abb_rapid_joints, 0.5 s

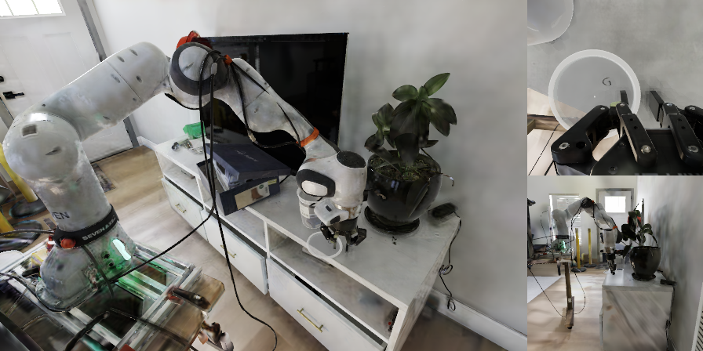R joints -25 65 -30 -89 58 141 85, 414 -519 518, 12 2 -99, 13 -99 0, 32. Camera -203 -629 1168, 73 45 -52, 48 -88 -9
MoveAbsJ [-25.4,64.9,-29.9,-89.3,57.9,141.3,85.4], vmax, fine, tool0;
g_MoveTo 32.4;

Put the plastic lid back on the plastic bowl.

MoveAbsJ [-25.2,64.8,-30.2,-89.3,57.4,140.7,85.9], vmax, fine, tool0;
g_MoveTo 0.0;
